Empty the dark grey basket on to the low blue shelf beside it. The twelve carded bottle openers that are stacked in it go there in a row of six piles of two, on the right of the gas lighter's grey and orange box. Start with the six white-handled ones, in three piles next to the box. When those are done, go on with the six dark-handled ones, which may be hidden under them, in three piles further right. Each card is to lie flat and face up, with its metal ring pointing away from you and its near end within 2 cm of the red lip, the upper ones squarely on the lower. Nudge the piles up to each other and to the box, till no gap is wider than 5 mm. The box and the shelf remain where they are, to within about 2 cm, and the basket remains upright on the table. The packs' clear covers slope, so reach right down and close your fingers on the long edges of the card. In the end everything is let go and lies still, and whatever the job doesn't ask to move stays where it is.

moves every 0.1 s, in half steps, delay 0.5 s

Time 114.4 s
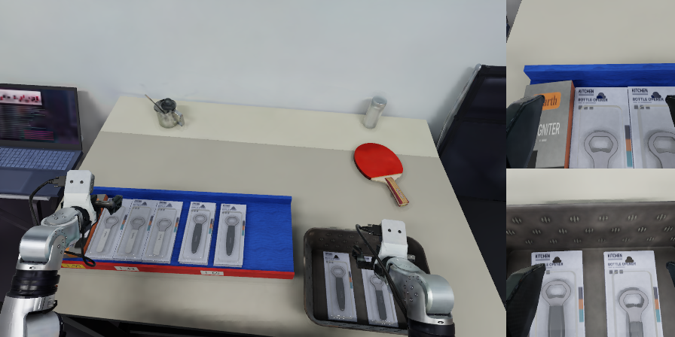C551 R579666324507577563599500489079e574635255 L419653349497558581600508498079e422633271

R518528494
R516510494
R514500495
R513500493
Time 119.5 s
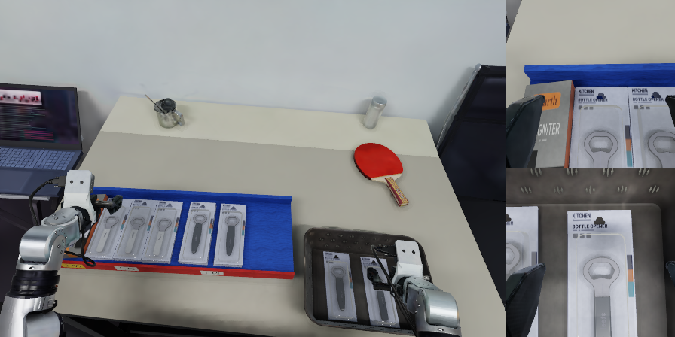C551 R588677316506582556600499491079e575634250 L419653349497558581600508498079e422633271

hold
hold
R498522500
R496546500502498502500
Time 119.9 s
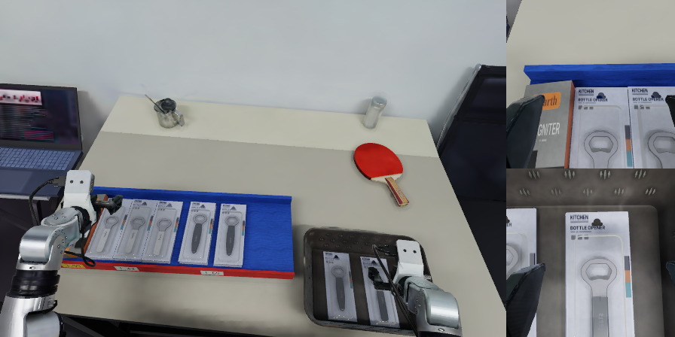C551 R589677316507582557600498490079e575634250 L419653349497558581600508498079e422633271

R494570501
R496584500502496500500
R498570500
R502554498
R500530498
R498516496
R498508498498498500495
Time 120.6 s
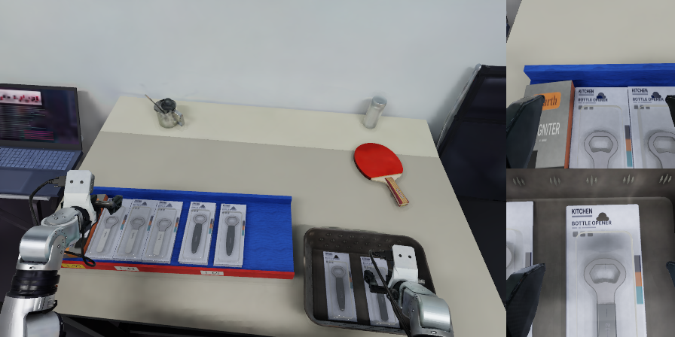C551 R587685317505581559600501491079e574637249 L419653349497558581600508498079e422633271

R496506498498498500495
R496508498496498500491
R494506499498498500491
R496506496498500500491
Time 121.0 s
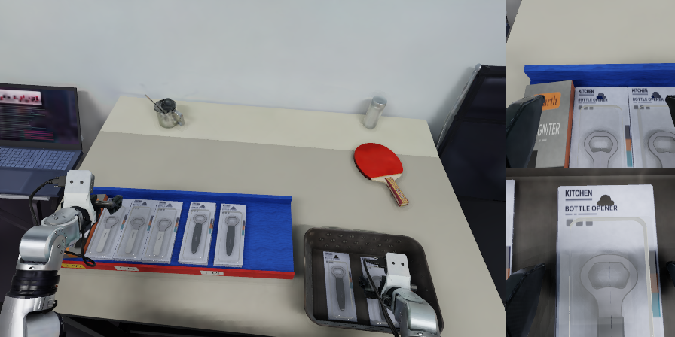C551 R588692317505580559600500491079e573641250 L419653349497558581600508498079e422633271

R498506496498500500491
R496506496498500500491
R498506496498500500495
R498506496498500500495
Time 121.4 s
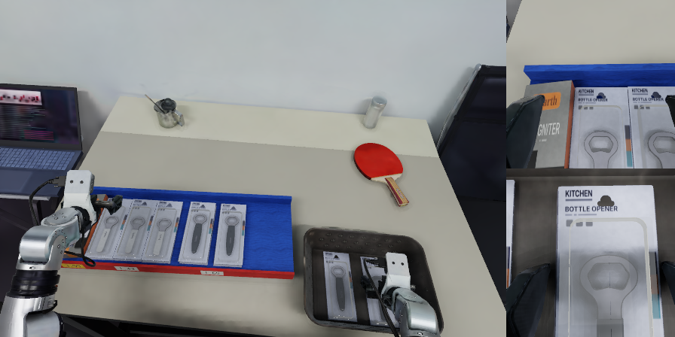C551 R588692317504580559600501492071e573641250 L419653349497558581600508498079e422633271

R498506496498500502495
R498504496498500502506
R498504496
R500504496
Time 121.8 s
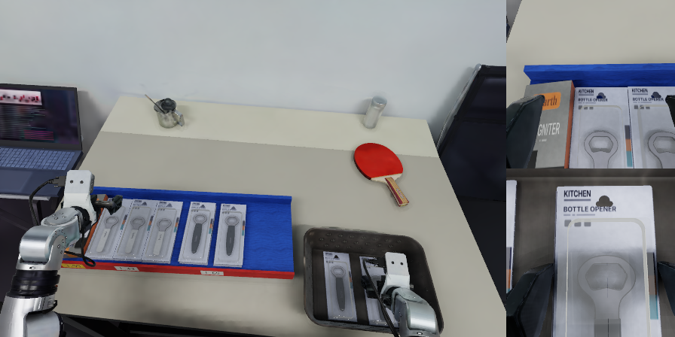C551 R588692317504580560600500492068e573641250 L419653349497558581600508498079e422633271

R500504498
hold
R500504498
hold
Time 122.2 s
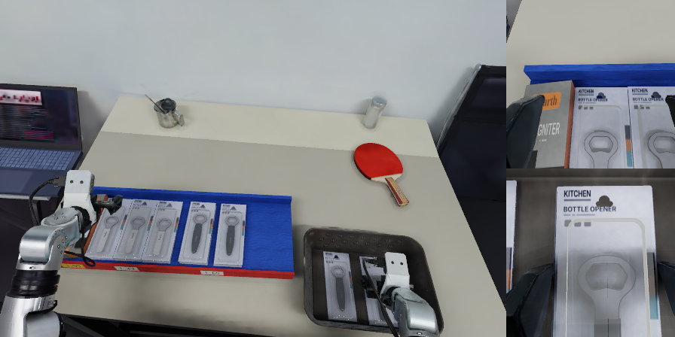C551 R587692317504580560600500492068e573641250 L419653349497558581600508498079e422633271

hold
R500482498
R500462498
R500420498
R503380508
R501368514508498497500
R495380515508498499500
R486400519510498499500
R476414524510500499500
R457440534512498499500
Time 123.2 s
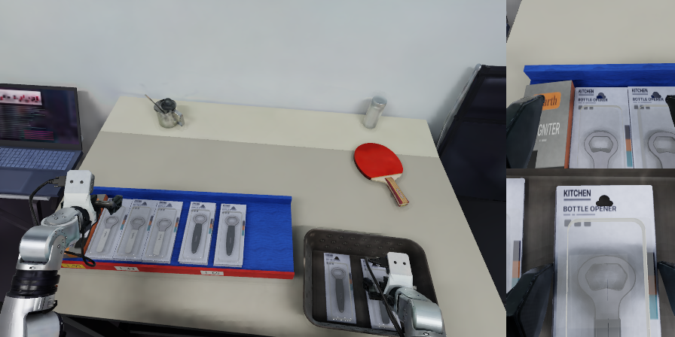C551 R587687314504583555600501492068e574638249 L419653349497558581600508498079e422633271

R448458541514498497500
R415472556518498498500
R394470568522498496500
R372470571520498498500e460540566
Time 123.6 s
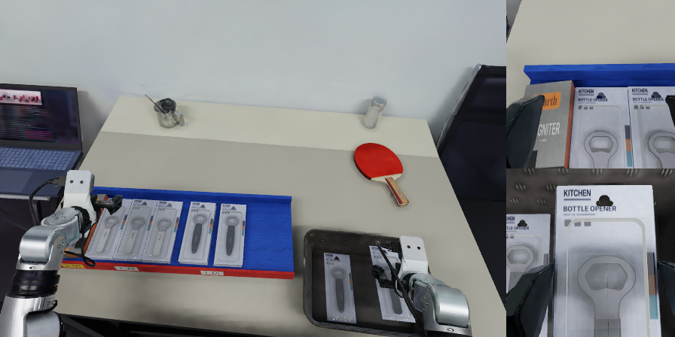C551 R586670316504583556600501492068e576630250 L419653349497558581600508498079e422633271

R372472567516500496500e454526569
R361482558508500497500
R352490552502500500500
R358492544496502498500
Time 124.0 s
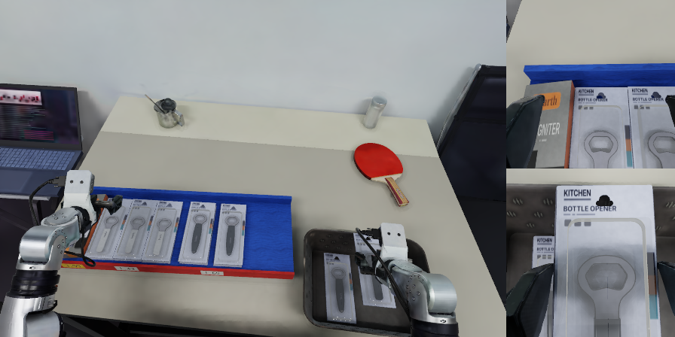C551 R574667323503580560600501493068e573635257 L419653349497558581600508498079e422633271

R361498540492504499506
R381500534492504499506
R401500532492504499500
R500500500500500500506
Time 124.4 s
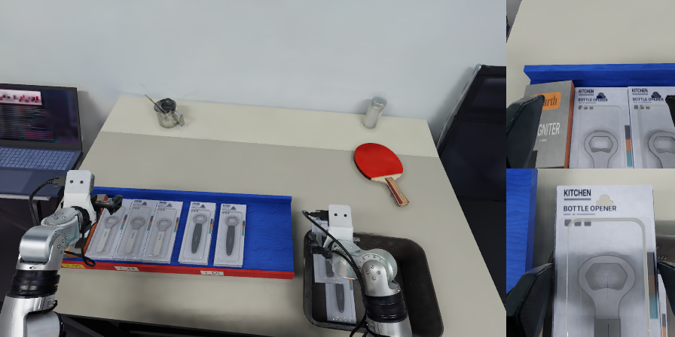C551 R548666334502576564600500496067e563642270 L419653349497558581600508498079e422633271

R500500500500500500500
R494488503504498502506
R465476513507496505500
R499482510504502502523
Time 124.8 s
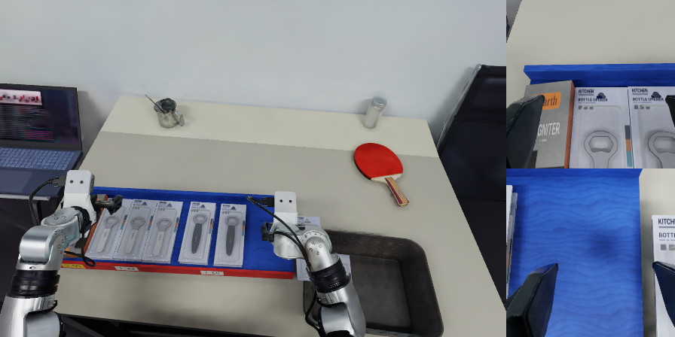C551 R522667340500580560600501499061e549643281 L419653349497558581600508498079e422633271

R499482508506502501524
R499482508506502499514
R499482510506502501500
R499484508
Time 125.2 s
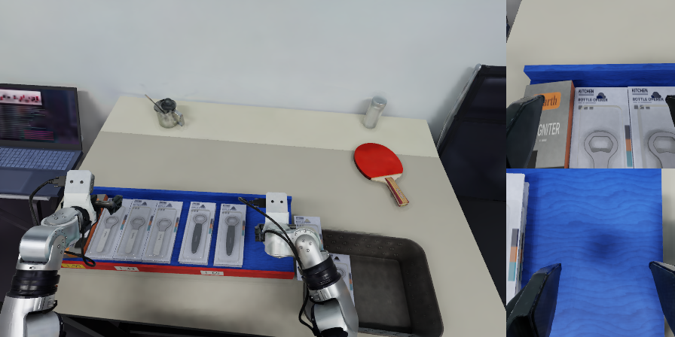C551 R520669339500582557600500500057e546643282 L419653349497558581600508498079e422633271

R498490504
R500494502
R498496502
hold
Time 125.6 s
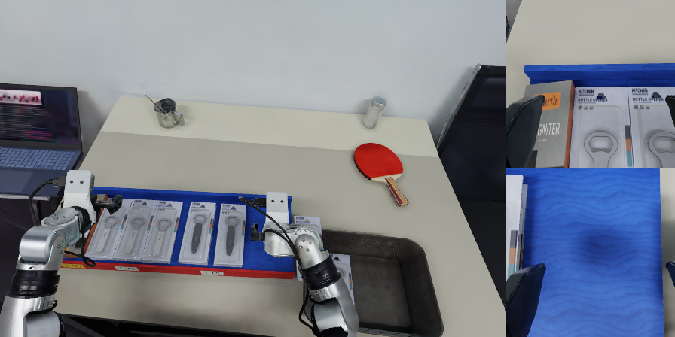C551 R520669340500582558600500499079e546643282 L419653349497558581600508498079e422633271

hold
hold
hold
R510488499506500499500
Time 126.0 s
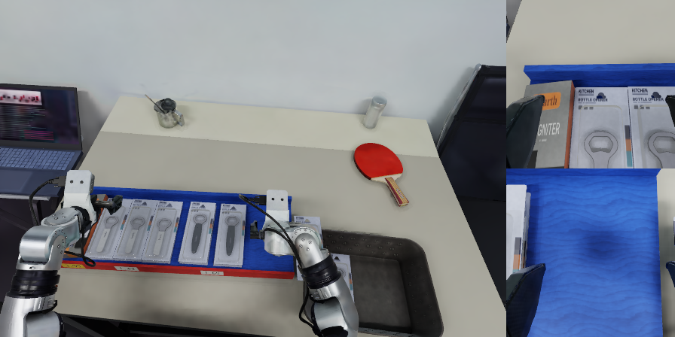C551 R520667340500581559600501499079e546642283 L419653349497558581600508498079e422633271

R520476496512500497500
R539476490516500498500
R555486485514500501500
R576494477514500501500
R588494473516500502500
R574492479514498501500
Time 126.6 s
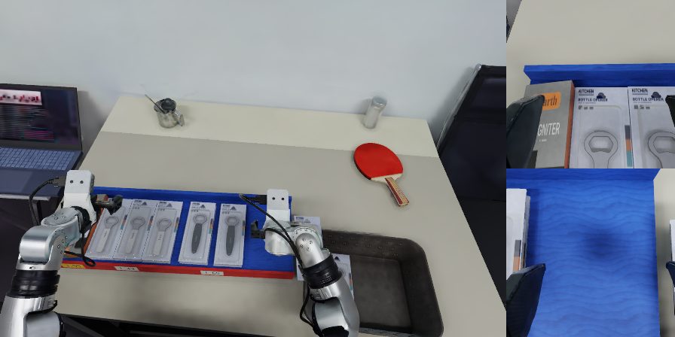C551 R521666340501579561600500498079e548643282 L419653349497558581600508498079e422633271

R553490487512498501500e523512466
R526492496506498501500e505512485
R514498497
R506500499
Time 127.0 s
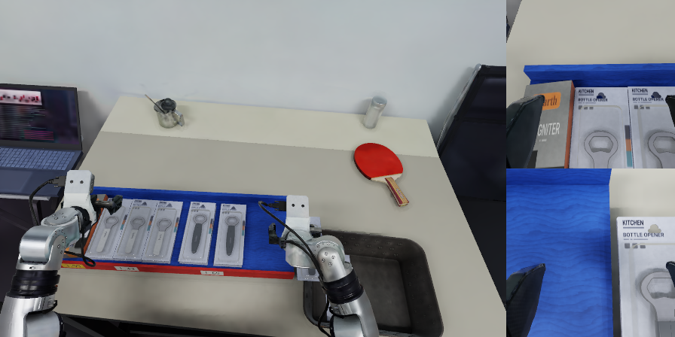C551 R533665337503575567600500497079e555644276 L419653349497558581600508498079e422633271

R502502498
R504504498
R502504498
R502504498
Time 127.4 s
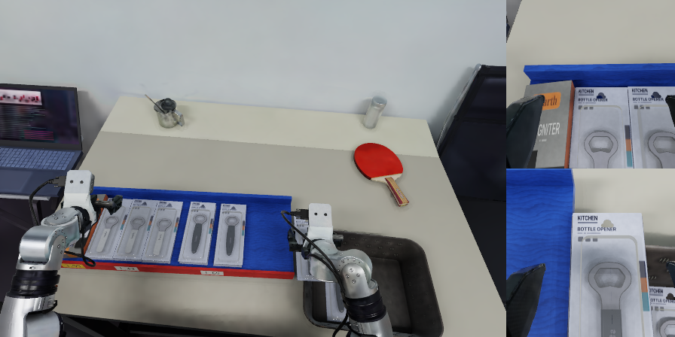C551 R542663335502570571600500497079e560646270 L419653349497558581600508498079e422633271

hold
hold
hold
hold
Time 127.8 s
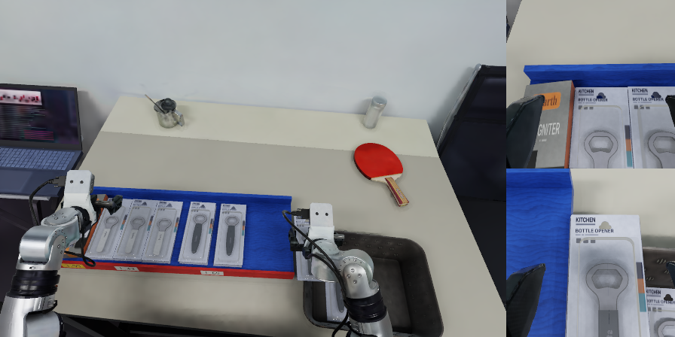C551 R542663335502570571600500497079e560646270 L419653349497558581600508498079e422633271

R502514498
R502530498498504500500
R502540498
R500542500
R500538500
R498528502
R498514504
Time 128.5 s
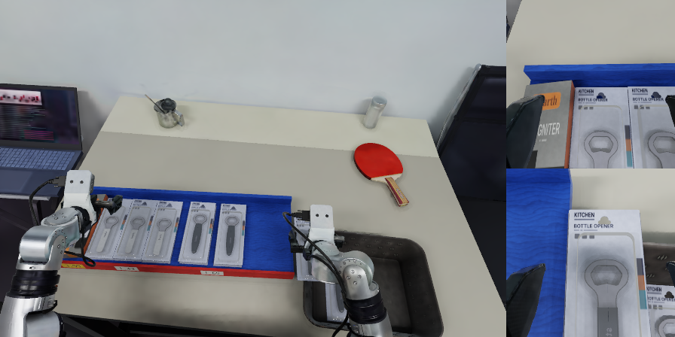C551 R542665334502571570600501497079e560647269 L419653349497558581600508498079e422633271

R498506502
R496502500500500500495
R496502500498500500495
R498502500498500500491
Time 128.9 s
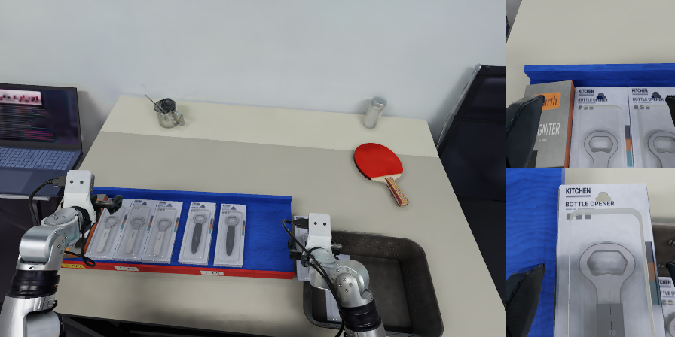C551 R543673334503572570600501495079e559651267 L419653349497558581600508498079e422633271

R500502500498500498491
R498502500500500500491
R498500500500500500491
R498500500500498500491
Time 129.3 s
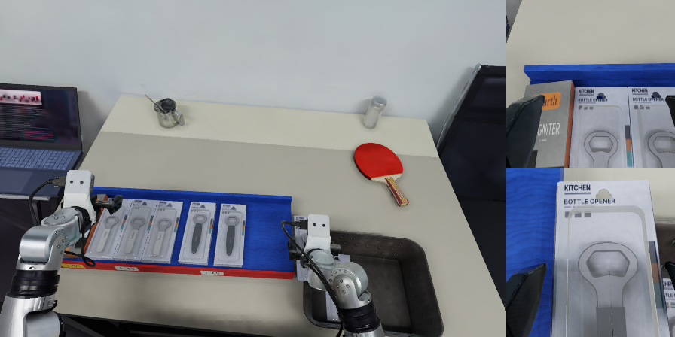C551 R543674334503571570600501495077e559651266 L419653349497558581600508498079e422633271

R500500500500500500495
R500500500500500500495
R500480500500500500495
R500460500500500500506
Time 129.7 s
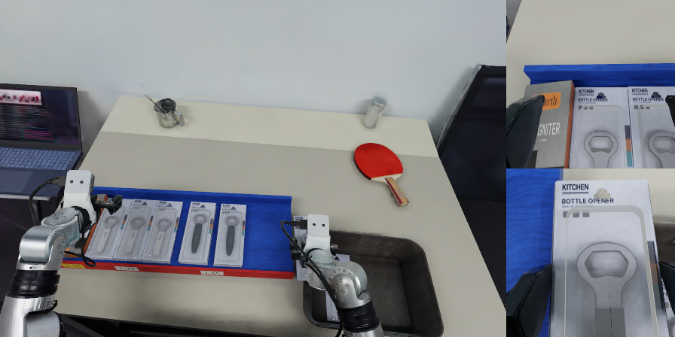C551 R543674334503571570600500495068e559651266 L419653349497558581600508498079e422633271

R491446507502500502500
R487444511506500501500
R466464523510500501500
R451482531514500501500
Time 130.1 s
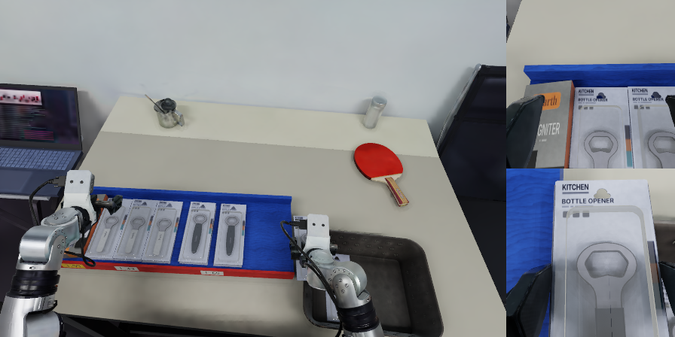C551 R542674334503571570600500495068e559651267 L419653349497558581600508498079e422633271

R437496534510502499500
R435502530504504498500
R422508522494504497500
R417514512488504497500
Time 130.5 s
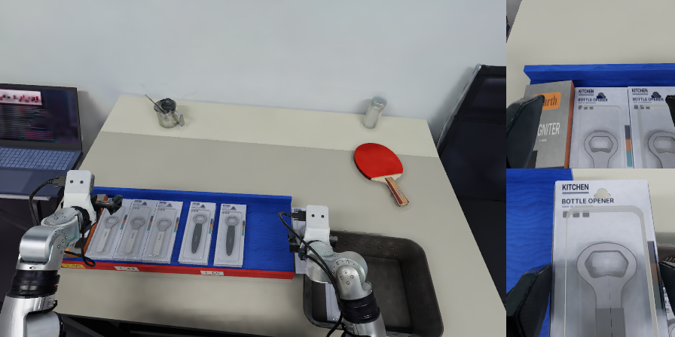C551 R540665336503570572600500496068e558648271 L419653349497558581600508498079e422633271

R430514507488502497500
R450512505492504497500
R478506504496504496500
R492500503
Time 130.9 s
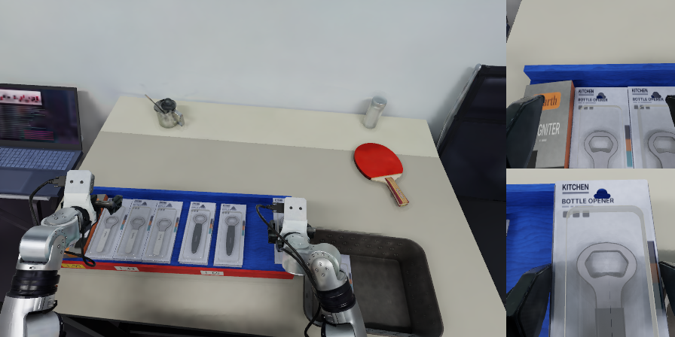C551 R527664341501567575600502497068e550649276 L419653349497558581600508498079e422633271

R500498502
R498496502
R498496502
R498494502
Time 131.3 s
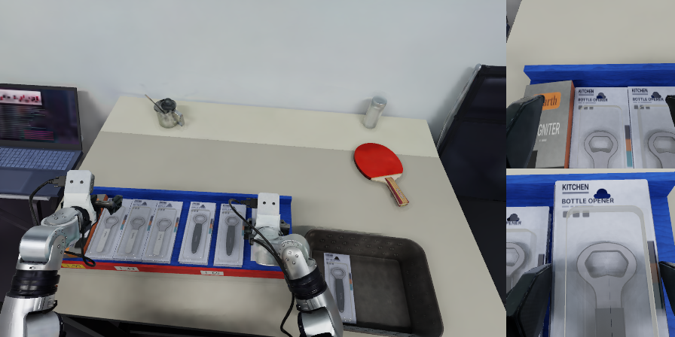C551 R515666342502572570600501496068e541649281 L419653349497558581600508498079e422633271

R498496502
hold
hold
hold
R500522502
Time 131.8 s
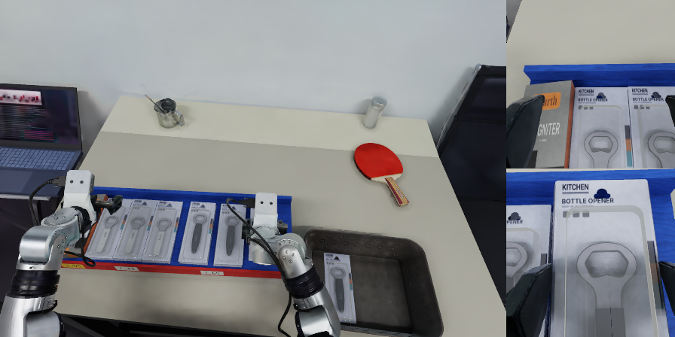C551 R515667342503572569600500495068e540649281 L419653349497558581600508498079e422633271

R504546504500504500500
R504554504
R504550504
R500530502
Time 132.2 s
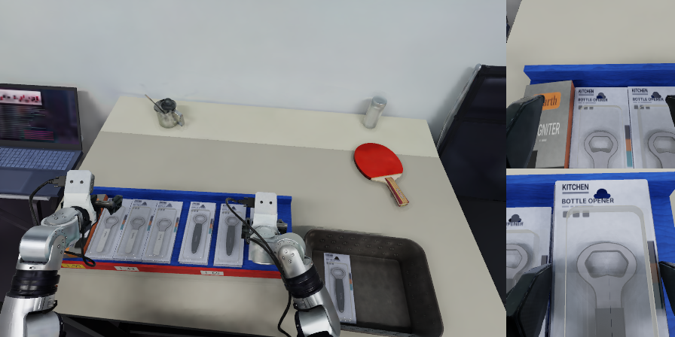C551 R515666342503572570600500495068e540649281 L419653349497558581600508498079e422633271

R502516500
R500504500500500500514
R500504498500500500506
R502504498
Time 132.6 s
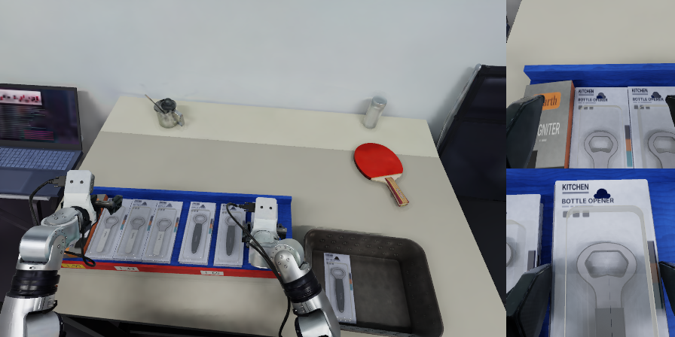C551 R515674343505572570600500493068e540651279 L419653349497558581600508498079e422633271

R502504498
hold
hold
hold
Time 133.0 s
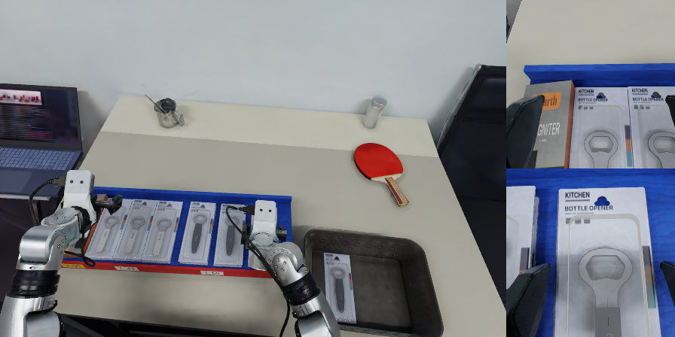C551 R515675343505571570600500493074e540652279 L419653349497558581600508498079e422633271

R500478500
R500458500
R506440497
R508432495
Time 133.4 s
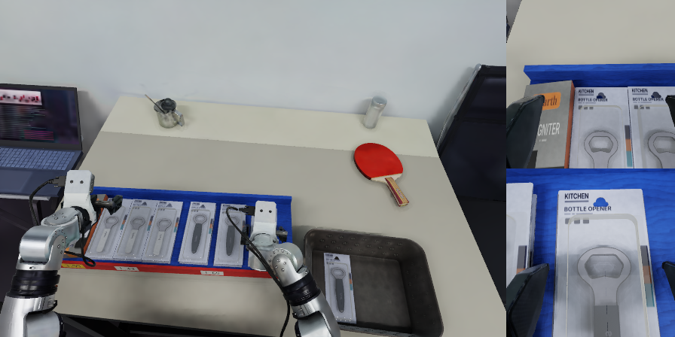C551 R515676343505571570600500493074e540652278 L419653349497558581600508498079e422633271

R527446487504498504500
R546464481508500503500
R576480473512500501505
R591488465516500500505
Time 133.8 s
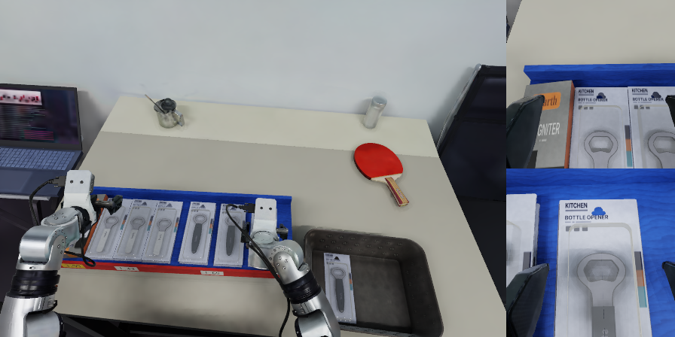C551 R516670343506571570600499493074e541650279 L419653349497558581600508498079e422633271

R604492454512498501505
R603494448506498503500
R603496438496498504500
R604502432488498505500
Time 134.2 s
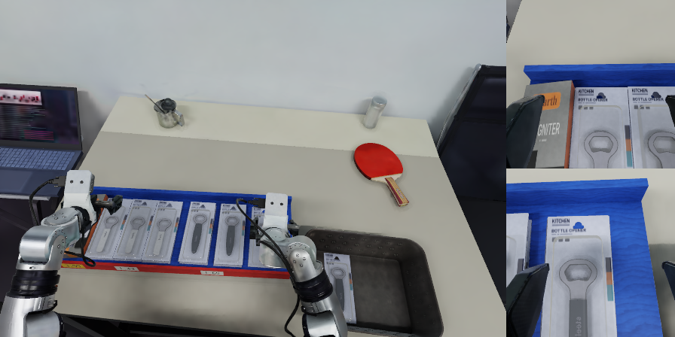C551 R522664341506569572600499492075e545649278 L419653349497558581600508498079e422633271

R590504437484498506500
R577506444485498508500
R560524458489500507500e533478447
R553540467490502505500e523488448
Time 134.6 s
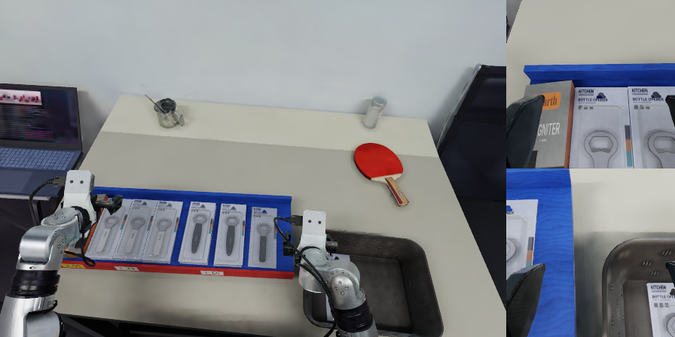C551 R542665332509566574599498490079e558651267 L419653349497558581600508498079e422633271

R537558484
R520566498
R514560503
R514550501
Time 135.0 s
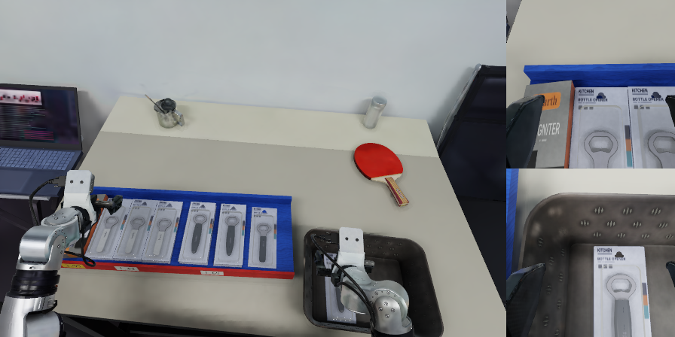C551 R558667321506573568600500492079e567648256 L419653349497558581600508498079e422633271

R510528499
R510514499
R508506497
R508504497
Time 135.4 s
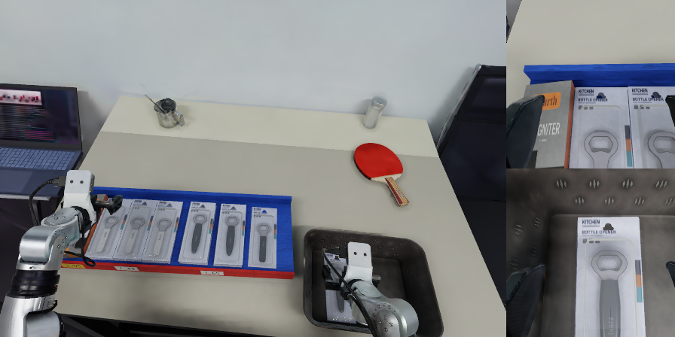C551 R562678317504576565600502492079e568650249 L419653349497558581600508498079e422633271

R508504497
R508504495
R508502497
R506500497
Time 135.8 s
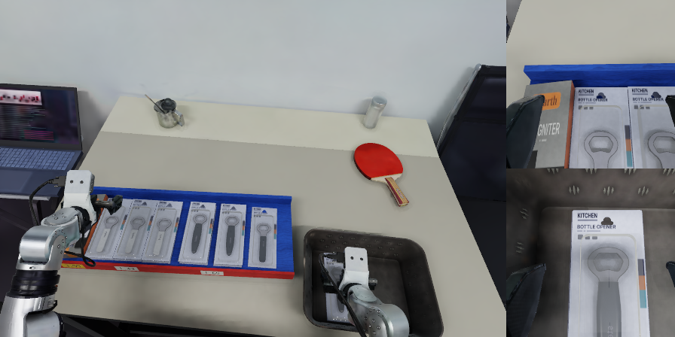C551 R562682318505575566600501492079e567651247 L419653349497558581600508498079e422633271

R506500499
R504498500
hold
hold
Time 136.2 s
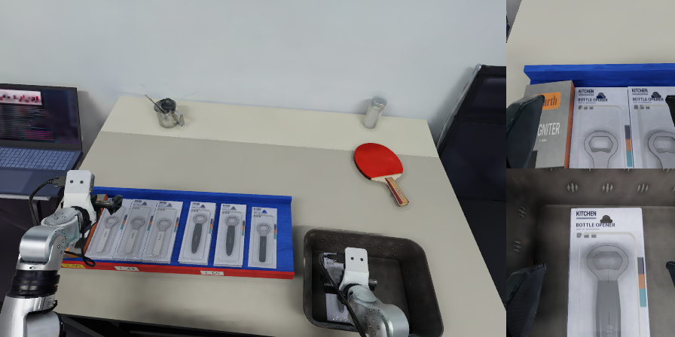C551 R563683318505575566600501492079e567651247 L419653349497558581600508498079e422633271

hold
hold
R500516500496500500500
R500530498494502501500
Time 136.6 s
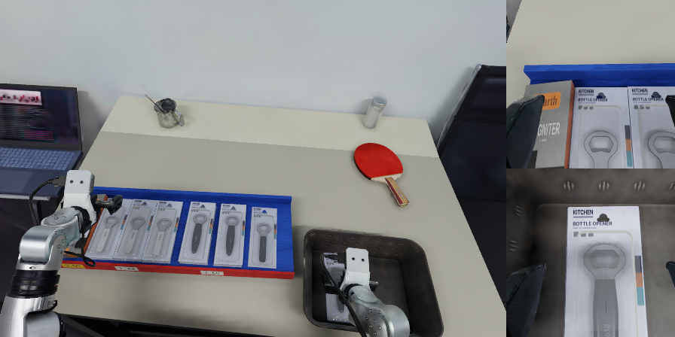C551 R563683318506575566600501491079e567651247 L419653349497558581600508498079e422633271

R498544498494502501500
R494548501
R496542500
R496534500
R494520501
R494512501
R494506501498498500495
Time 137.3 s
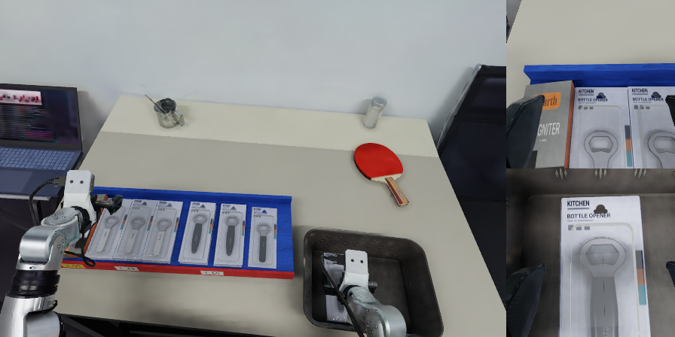C551 R564689317506577564599501489079e566652246 L419653349497558581600508498079e422633271

R494506499498498500495
R494506497498498500491
R496506496498498500491
R496506496498498500491
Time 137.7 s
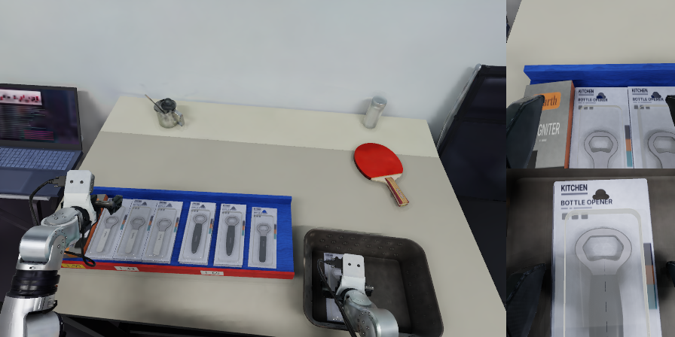C551 R564692317507577564599500489079e566653246 L419653349497558581600508498079e422633271

R498506496498500500491
R500504496498500500491
R500504496498500500495
R500504496498500500495
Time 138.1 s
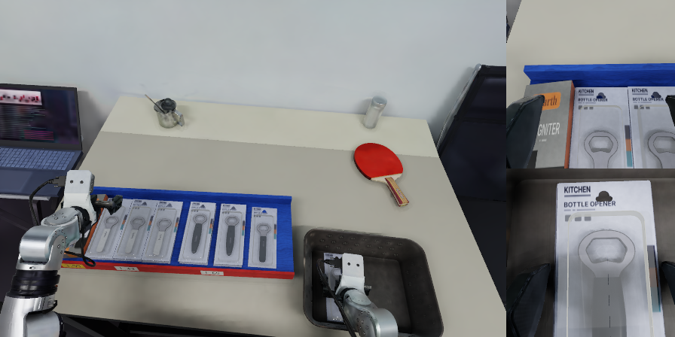C551 R563692318506577564599501490071e566653246 L419653349497558581600508498079e422633271

R500504496498500500495
R500504496498500500506
R500504498
hold
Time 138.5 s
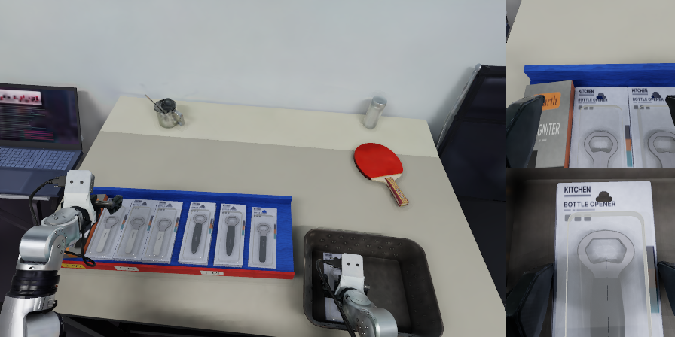C551 R563692318505576564599501490068e566653246 L419653349497558581600508498079e422633271

hold
hold
hold
hold
